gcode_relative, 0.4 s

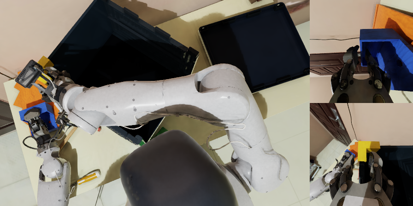R 527 164 381, 77 38 -52, 44 -90 -2, 44. L 562 332 88, 100 -6 -6, -6 1 -100, 16. Camera 169 -7 1166, 16 -10 -98, -51 -86 0

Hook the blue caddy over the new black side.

T1 G91 G1 X0.6 Y-77.5 Z40.4 A0.1 B-0.2 C13.8 S44.6
T2 G91 G1 X0.3 Y-0.3 Z0.7 A0.0 B0.0 C-0.3 S0.0
